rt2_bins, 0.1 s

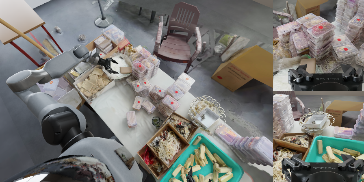R 302 -340 249, 79 22 -58, 25 -97 -2, 102. L 432 512 226, 59 -44 -68, -61 -79 -1, 91. Camera 131 -9 1067, 29 30 -91, 72 -69 0

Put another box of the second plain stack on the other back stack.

0 128 128 128 128 128 128 0 127 117 125 127 129 121 27
